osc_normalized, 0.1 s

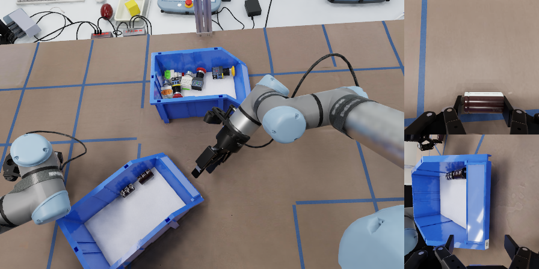R 391 22 93, -52 64 -57, 36 -44 -82, 80. L 408 499 19, 3 37 -93, 100 -9 0, 58. Camera 184 -19 814, 41 5 -91, -2 -100 -6

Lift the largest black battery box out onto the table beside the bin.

[0.000, 0.000, 0.000, 0.000, 0.000, 0.000, -0.79, 0.000, 0.000, 0.000, 0.000, 0.000, 0.000, -0.74]
